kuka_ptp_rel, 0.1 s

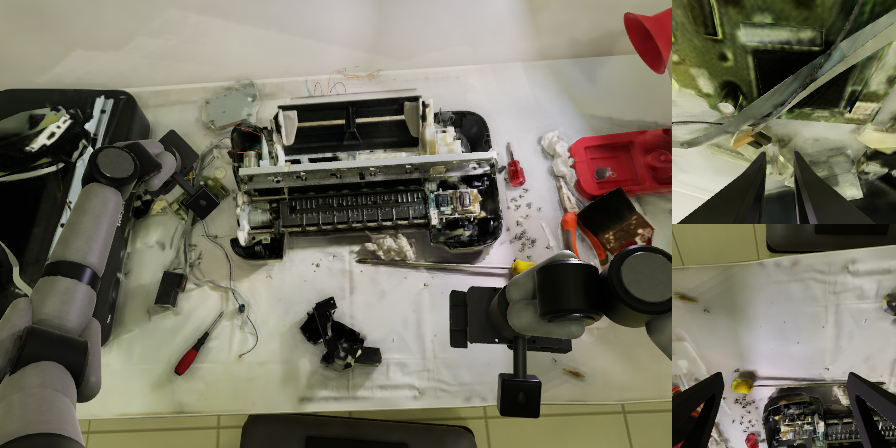R joints -12 79 -18 -141 -28 -49 -84, 296 -180 158, -2 0 -100, -2 100 1, 89. L joints -29 29 -17 -61 -83 -31 -54, 570 350 15, 29 21 -93, -75 65 -9, 20. Camera 153 -30 888, 36 9 -93, 8 -99 -6

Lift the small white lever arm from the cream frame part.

L: PTP_REL {A1 -0.14, A2 0.04, A3 0.00, A4 0.10, A5 -0.05, A6 0.02, A7 0.14}
L: GRIP(19.9)
